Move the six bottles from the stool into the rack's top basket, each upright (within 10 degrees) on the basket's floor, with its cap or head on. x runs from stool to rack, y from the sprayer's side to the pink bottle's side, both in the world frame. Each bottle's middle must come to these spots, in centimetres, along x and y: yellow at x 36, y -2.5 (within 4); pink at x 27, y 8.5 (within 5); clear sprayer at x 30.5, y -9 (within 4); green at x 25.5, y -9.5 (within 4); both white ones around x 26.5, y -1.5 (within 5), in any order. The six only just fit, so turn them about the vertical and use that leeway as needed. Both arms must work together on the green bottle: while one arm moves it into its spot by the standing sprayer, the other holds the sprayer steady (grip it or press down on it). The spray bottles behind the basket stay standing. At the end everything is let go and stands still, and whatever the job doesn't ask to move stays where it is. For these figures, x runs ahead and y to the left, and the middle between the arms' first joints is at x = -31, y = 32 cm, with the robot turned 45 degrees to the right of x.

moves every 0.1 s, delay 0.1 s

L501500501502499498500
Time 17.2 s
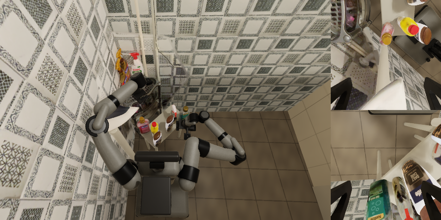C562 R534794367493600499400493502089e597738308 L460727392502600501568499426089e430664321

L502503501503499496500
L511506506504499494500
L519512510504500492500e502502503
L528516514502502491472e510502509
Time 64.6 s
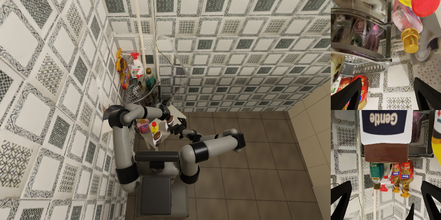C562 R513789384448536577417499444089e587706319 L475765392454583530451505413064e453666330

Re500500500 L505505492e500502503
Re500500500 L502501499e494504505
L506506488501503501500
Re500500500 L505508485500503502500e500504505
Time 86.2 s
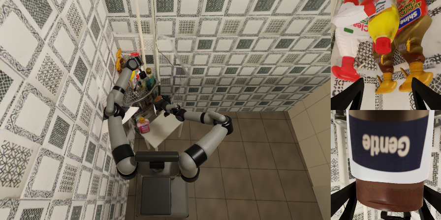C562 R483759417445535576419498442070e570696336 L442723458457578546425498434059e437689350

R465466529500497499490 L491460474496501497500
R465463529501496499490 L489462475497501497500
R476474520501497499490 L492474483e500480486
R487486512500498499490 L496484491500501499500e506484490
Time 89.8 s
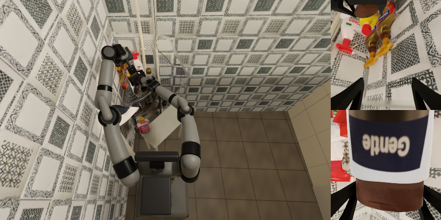C562 R440740451435534568428499431070e526704355 L436690435471586541421503439059e441667333

R495513503 L499495495e508496496
R497515502 L501493496
R499516502 L504494496
R500515501 L502495497
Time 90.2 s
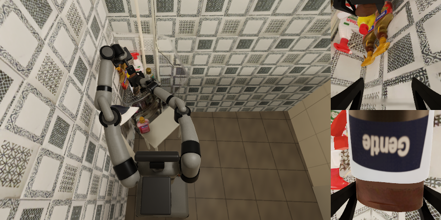C562 R438745452435534567428499431070e523707355 L435688433471586541422503438059e442666332

R501513501 L500497497
R500513500 L500498498
R501514500 L499497498
R501512500 L500497498
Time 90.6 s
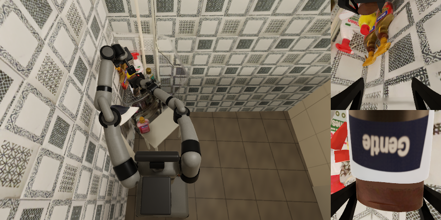C562 R438748453435534568428499431070e522709355 L435688433471586541421502439059e442666331

R501511500 L500497498e507499499
R501510500 L500497498e508499499
R501511500 L501498499
R501511500 L504498500
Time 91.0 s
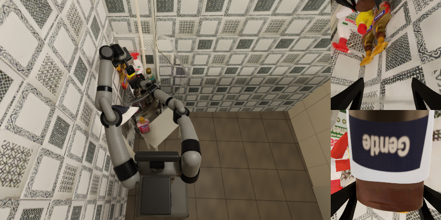C562 R438751453435534568428499431070e521711356 L434687432470586540422502437059e444665331

R501510500 L502498500
R500509499
R500509499e502507502
R500508499e502507502
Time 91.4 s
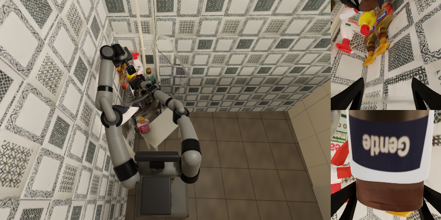C562 R438753453435534568428499431070e521712356 L436687432471586541421503438059e444665331

R501509499
R501509500
R501508500
R501508500 Le507500501
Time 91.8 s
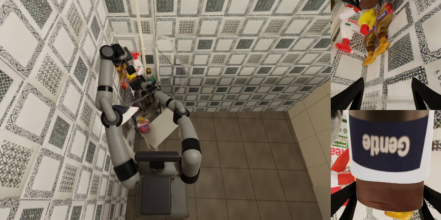C562 R438755453434534567428499430070e522714356 L435687432471586541421503438059e444665331

R501508501 Le508500501
R501509501
R500506500 L503500500
R501506499
